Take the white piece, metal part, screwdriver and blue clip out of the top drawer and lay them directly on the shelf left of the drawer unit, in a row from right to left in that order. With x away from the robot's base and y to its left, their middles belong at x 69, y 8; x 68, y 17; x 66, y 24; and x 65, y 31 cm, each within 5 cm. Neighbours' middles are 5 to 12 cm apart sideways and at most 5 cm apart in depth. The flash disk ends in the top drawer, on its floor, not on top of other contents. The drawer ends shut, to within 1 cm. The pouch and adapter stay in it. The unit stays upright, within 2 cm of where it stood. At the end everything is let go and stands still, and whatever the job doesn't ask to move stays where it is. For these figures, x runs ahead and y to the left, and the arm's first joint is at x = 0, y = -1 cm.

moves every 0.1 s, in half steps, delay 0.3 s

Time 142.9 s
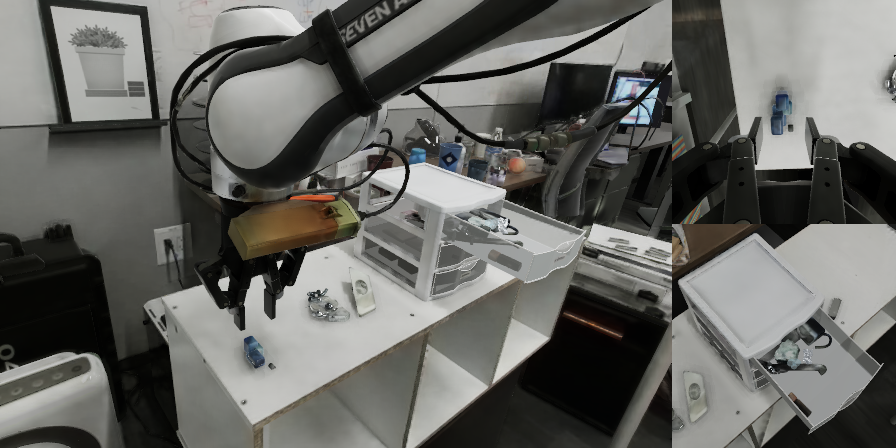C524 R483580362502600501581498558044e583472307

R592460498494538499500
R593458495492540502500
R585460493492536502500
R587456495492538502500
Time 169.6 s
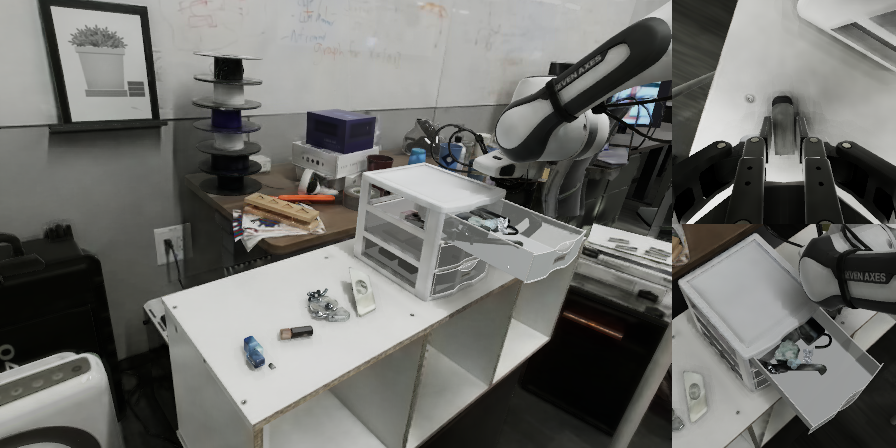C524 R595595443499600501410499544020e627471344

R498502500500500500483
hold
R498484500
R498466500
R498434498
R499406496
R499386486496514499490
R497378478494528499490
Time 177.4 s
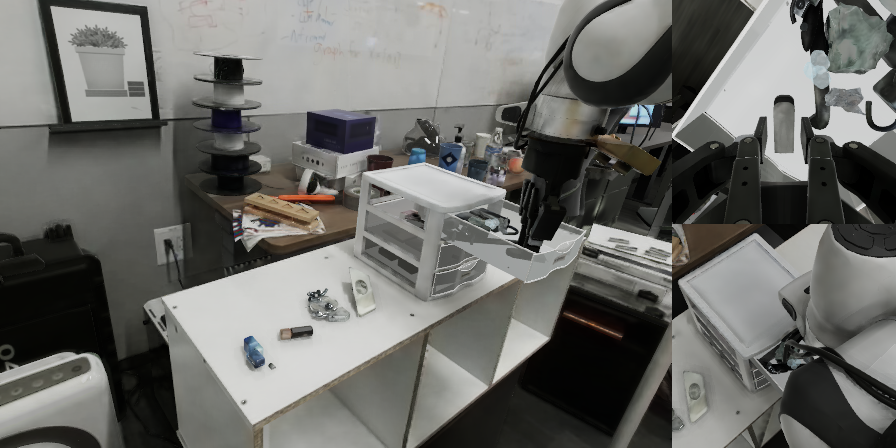C524 R579566389501600500522499597031e632437302

R524404478506510507500
R542426458508520510500
R562462437509532514500
R574488420510538516500
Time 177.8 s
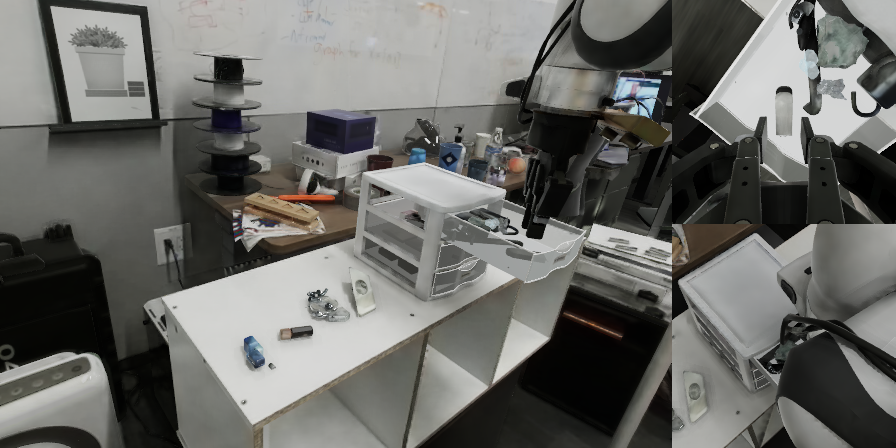C524 R579555389501600500522500597031e635435298

R566502430512534516500
R564510430515538519500
R564514430517542523500
R549512446516532517500
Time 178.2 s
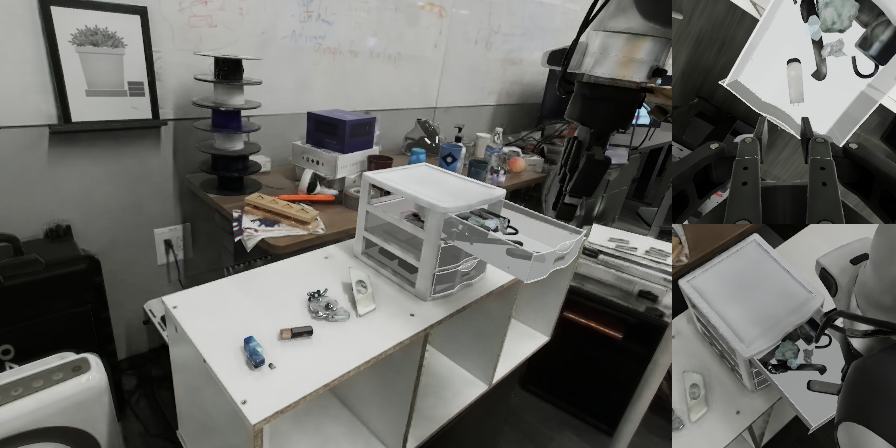C524 R586547382496600503534499594031e643433286

R538534459518534516500
R525552474520540518500
R510578492521544520500
R503594503521546520500
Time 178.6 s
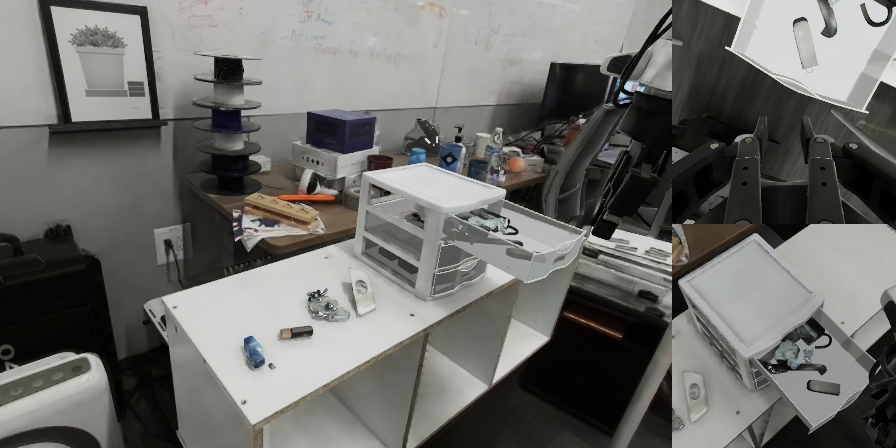C524 R594549374489599509549498587031e651432274

R499570506515534513500
R487548523510522508500
R472526541507512505500
R460510558505508503500
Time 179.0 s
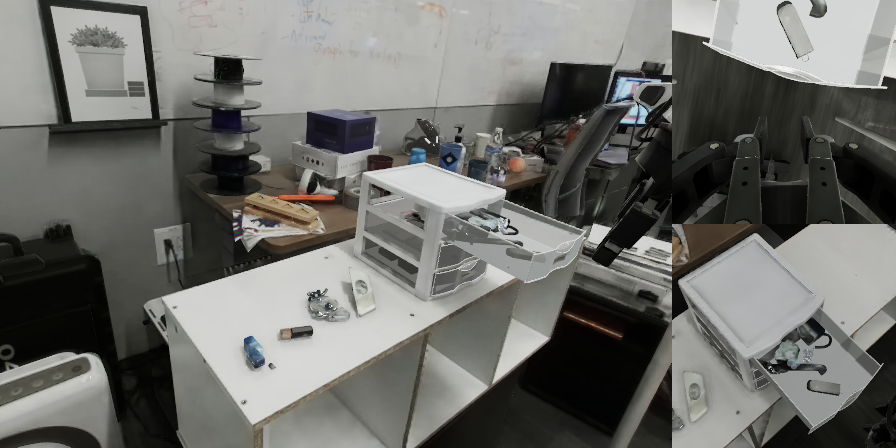C524 R596559372483596520565496575031e652432273

R451504566505506503500
R440504579504504501500
R433508585
R448512567
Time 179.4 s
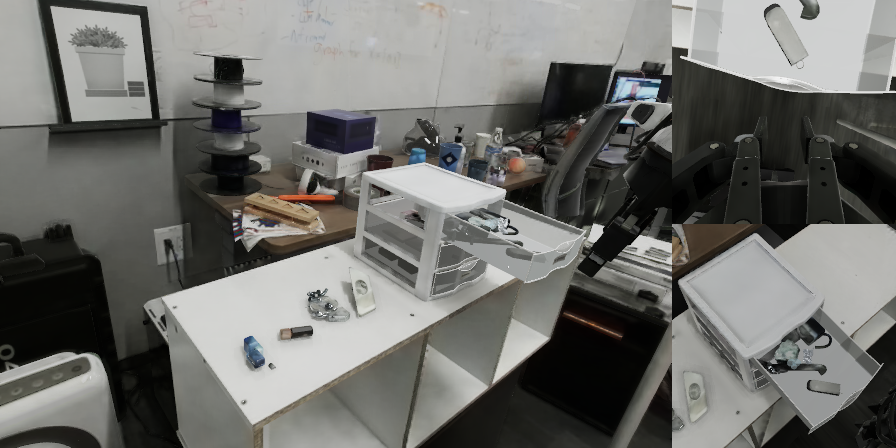C524 R593562376483596523570495572031e648432279

R444512572
R441512577
R449510567
R446510570
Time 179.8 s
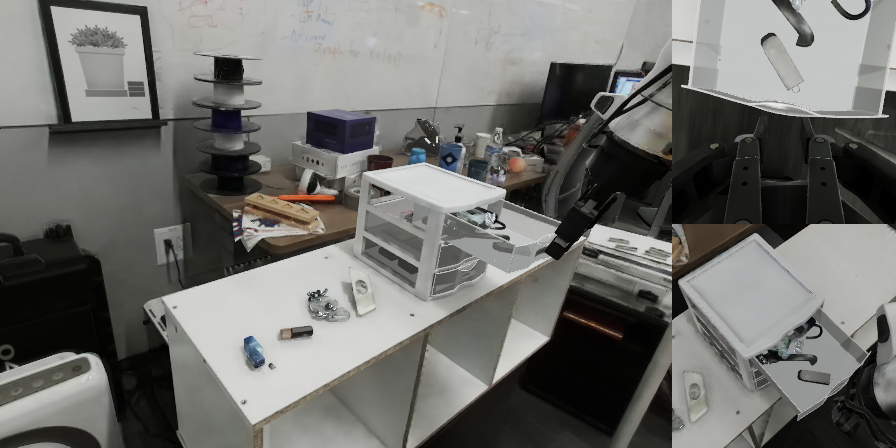C524 R586562385483595524570495571031e642433287

R449512567
R451510562
R456510557
R460510550
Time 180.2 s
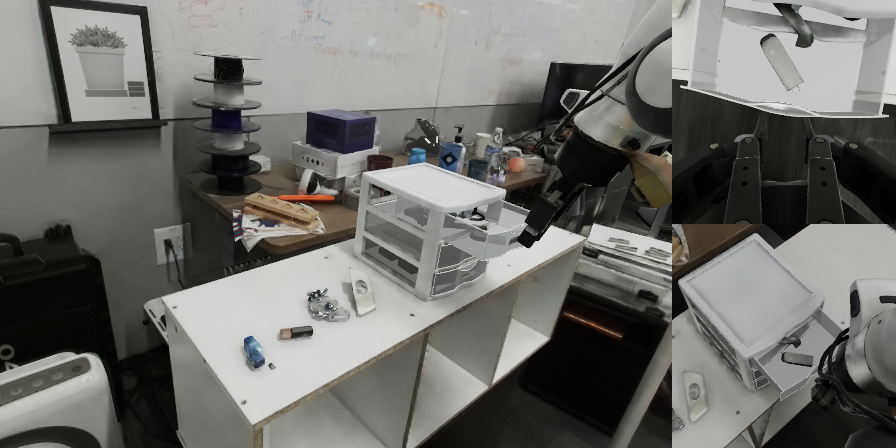C524 R580562394482595525570495571031e638434295

R468510540
R473510535
R478510528
R481510525
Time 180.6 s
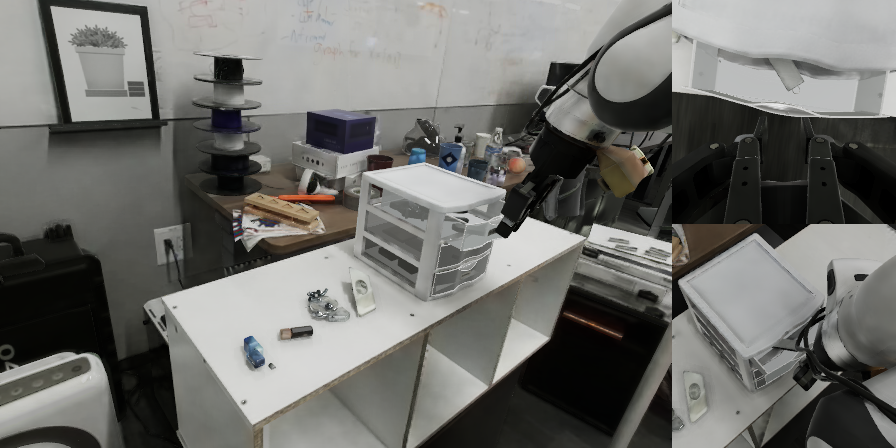C524 R574562401482595525570495571031e634436300

R481510523
R483510522
R481510523
R484510520
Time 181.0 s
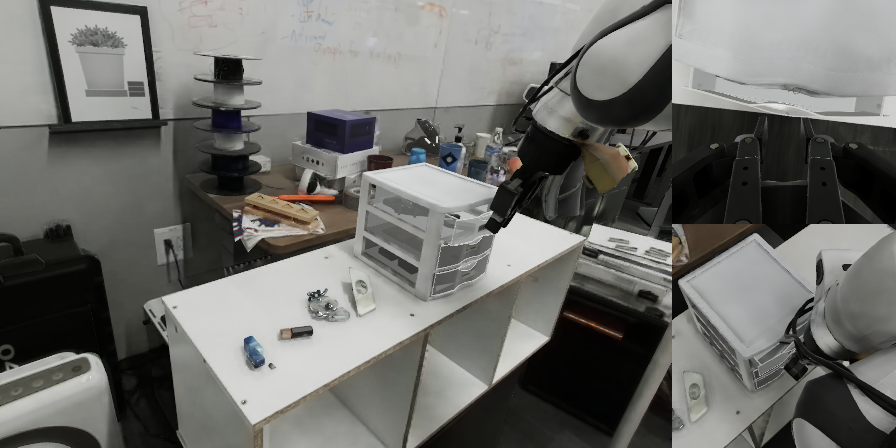C524 R572562404482595525570495571031e632438303

R487510515
R492510510
R494510508
R495510505
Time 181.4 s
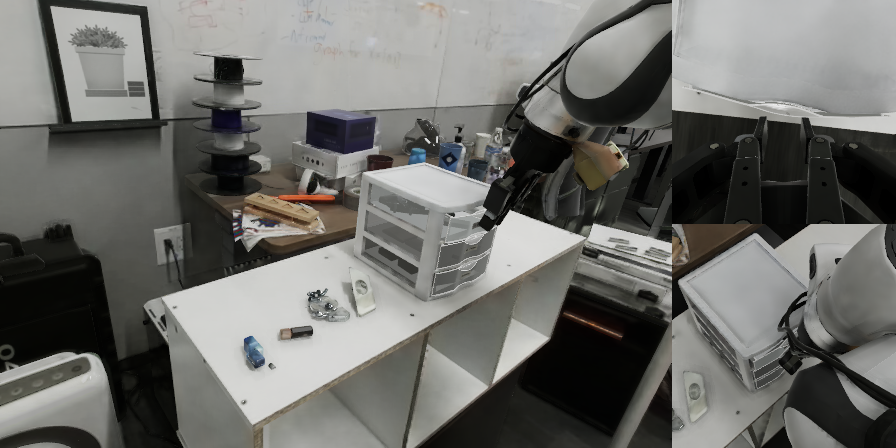C524 R570562406482595525570495571031e631438305

R495508505
R497506505
R499502506
R501498506
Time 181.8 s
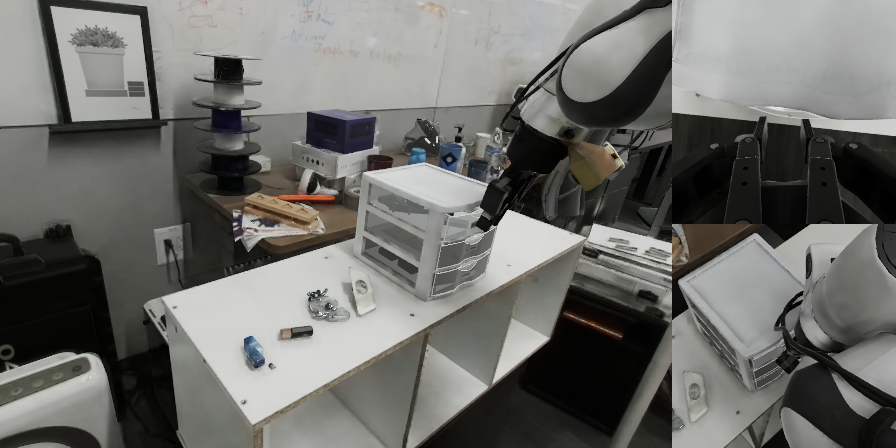C524 R569563407482595525571495571031e630439306

R501496506
R501496504
R501496504
R501496504
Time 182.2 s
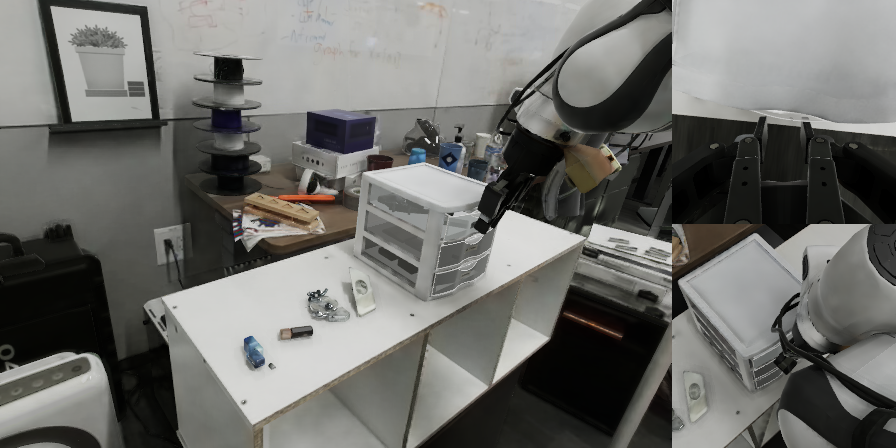C524 R569564407483595525571494570031e630439307

R501496504
R500496502
hold
hold
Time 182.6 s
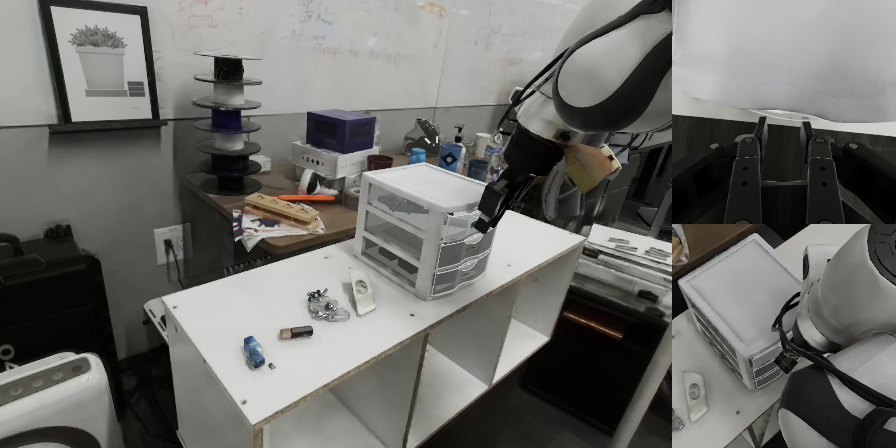C524 R569563407483595525571494570031e630439307

hold
R510496488
R519492473
R535476453500500502540
R550462431500500502540
R561450416500500500540
R565442407498500500540
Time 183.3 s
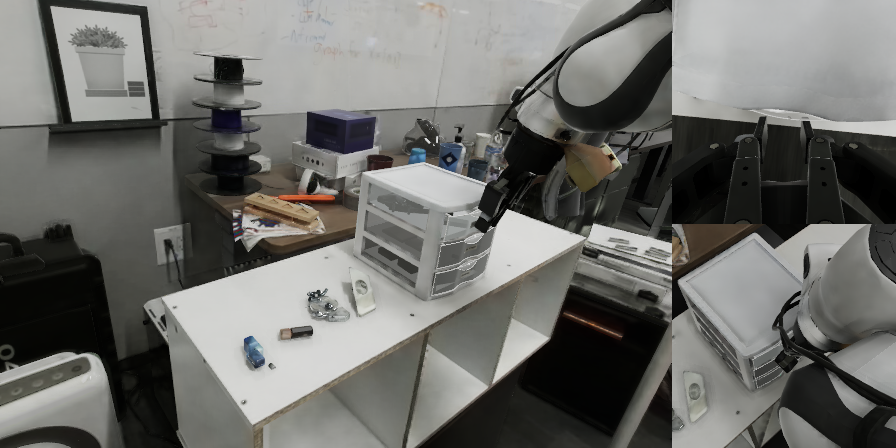C524 R570563407483595525571494570033e630439306

R562450412498498500537
R556460420496498499528
R543480437496498499519
R532496452495498497510
